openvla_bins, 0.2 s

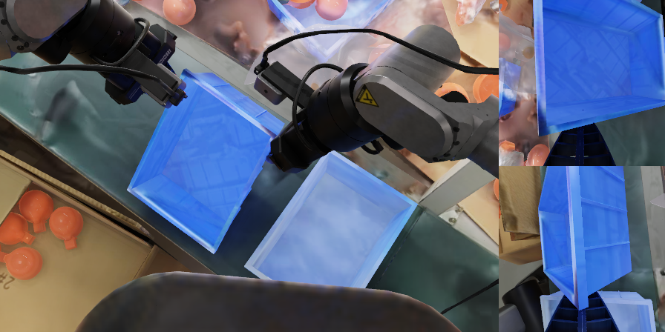R 33 -13 807, -48 25 84, 62 -59 53, 0. L -115 -112 834, 45 34 82, -60 80 0, 0. Camera 932, 0 -30 -95

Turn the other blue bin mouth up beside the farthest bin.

129 126 130 130 129 127 0 130 126 130 131 130 127 0
